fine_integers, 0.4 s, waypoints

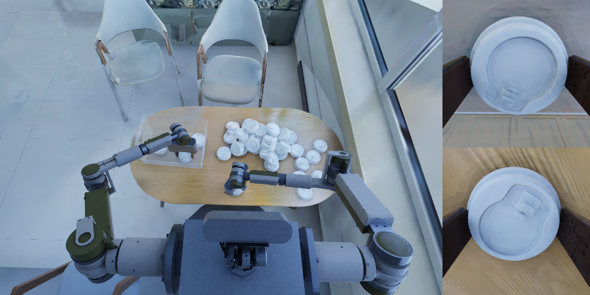R 352 -13 26, 0 0 -100, -82 58 0, 73. L 526 260 28, 0 0 -100, -7 -100 0, 77. Camera -18 35 1268, 43 2 -90, 3 -100 -1
35238,-1268,2581,-14461,27848,0,7290,52634,26029,2816,-31348,1115,-61,7721

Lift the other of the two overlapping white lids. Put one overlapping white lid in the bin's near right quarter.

35245,-1273,2388,-14470,27848,3,3287,52631,26030,2616,-31350,1094,-75,3716
